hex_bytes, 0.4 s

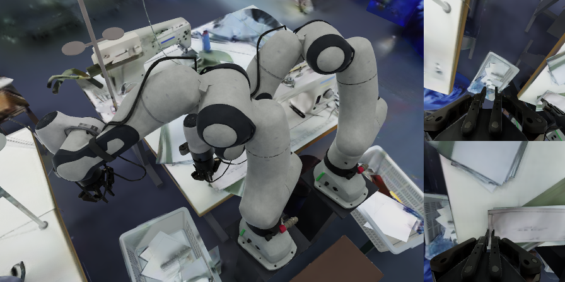R -17 1080 611, 14 99 -6, 81 -9 58, 8. L -359 930 459, 22 97 -13, 52 0 85, 25. Camera 1121, 0 80 60, 100 1 0

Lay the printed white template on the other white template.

7F988C8407FD7F47FFFE8800800800800800800B47
